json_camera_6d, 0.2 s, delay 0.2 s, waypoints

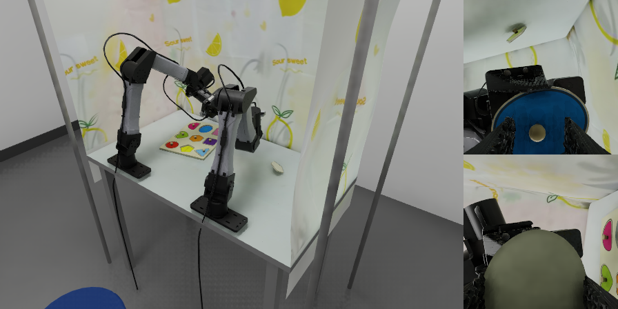R 0 -171 1397, -48 -51 71, 6 79 61, 59. L -27 -180 1415, 78 60 -18, 60 -63 49, 36. Camera 787, 0 -84 -54
{"right": {"position": [0.000, -0.171, 1.397], "rotation": [0.877, -0.336, 0.345, 0.062, 0.789, 0.611], "gripper": 0.059}, "left": {"position": [-0.027, -0.180, 1.415], "rotation": [-0.180, 0.492, 0.852, 0.597, -0.634, 0.492], "gripper": 0.036}}

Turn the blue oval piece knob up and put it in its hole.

{"right": {"position": [0.000, -0.171, 1.397], "rotation": [0.878, -0.332, 0.344, 0.059, 0.790, 0.610], "gripper": 0.019}, "left": {"position": [-0.018, -0.178, 1.406], "rotation": [-0.197, 0.504, 0.841, 0.596, -0.620, 0.511], "gripper": 0.034}}
